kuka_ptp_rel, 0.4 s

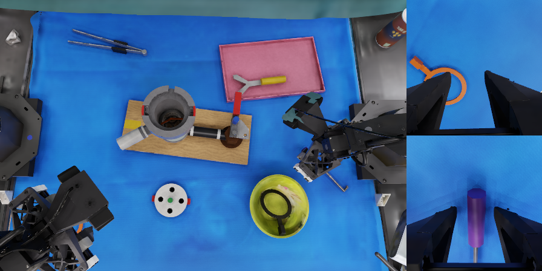R joints 10 -8 60 1 40 57, -36 -275 20, 0 -2 -100, 69 -72 1, 34. L joints -40 -6 26 10 68 -84, -180 207 150, 11 -11 -99, -76 -65 -1, 29. Camera -129 7 668, 21 -3 -98, 1 -100 3

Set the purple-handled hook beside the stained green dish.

R: PTP_REL {A1 0.02, A2 0.07, A3 0.09, A4 -0.16, A5 0.00, A6 0.06}
R: GRIP(0.0)
L: GRIP(28.2)
